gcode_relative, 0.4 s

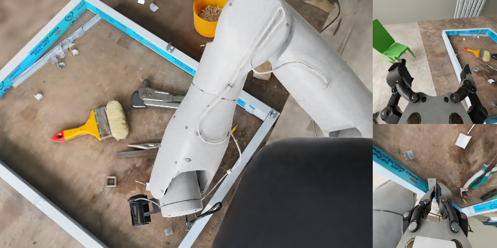R 261 -46 83, -1 -1 -100, 65 -76 0, 2. L 457 338 259, 92 -27 -27, -27 -96 4, 121. Camera 211 25 945, 15 -28 -95, -88 -48 0

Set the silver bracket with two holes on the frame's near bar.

T1 G91 G1 X-1.4 Y-1.1 Z2.6 A0.3 B-0.5 C2.6 S0.0
